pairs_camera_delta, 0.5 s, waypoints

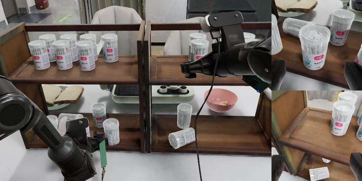R 162 -63 591, -23 -5 97, 96 -18 22, 83. L -168 147 791, -18 -15 97, 98 -13 16, 71. Camera 604, -3 -86 -50

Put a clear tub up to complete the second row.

R: position x=+0 y=+0 z=+0 grip=+1 | L: position x=-10 y=-12 z=+60 rotation rx=+0.5 ry=+0.5 rz=-0.2 grip=+1
